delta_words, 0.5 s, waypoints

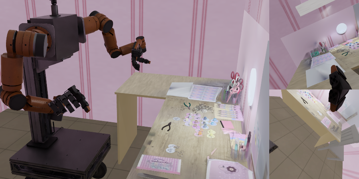R -273 607 1317, 74 65 -18, 24 0 97, 150, tips -94 -46 167, -184 -207 116, -160 -231 111, -37 -90 43, -19 -109 34. L 105 591 2309, 92 33 -22, -12 -30 -95, 151, tips -94 46 167, -183 208 115, -159 232 111, -37 91 42, -18 109 35. Base. Camera 856, 0 34 94, 100 0 0

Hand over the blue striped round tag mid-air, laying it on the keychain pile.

Rt500500500 L right 0 B521487504
